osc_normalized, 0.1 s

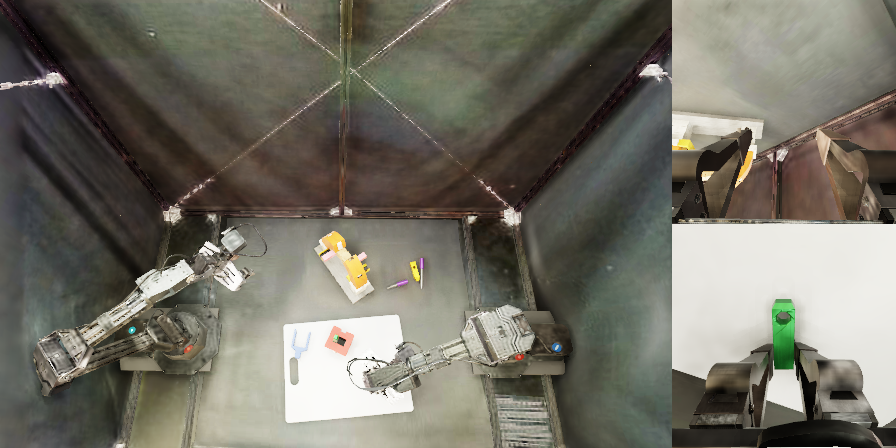R -99 -119 23, 14 -19 -97, 82 57 1, 16. L 182 285 173, 41 -41 -82, 71 70 0, 56. Camera -210 14 1247, 44 1 -90, 1 -100 0

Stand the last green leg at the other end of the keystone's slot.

[-0.002, 0.003, 0.001, 0.000, 0.000, 0.000, 0.66, 0.000, 0.000, 0.000, 0.000, 0.000, 0.000, -1.00]
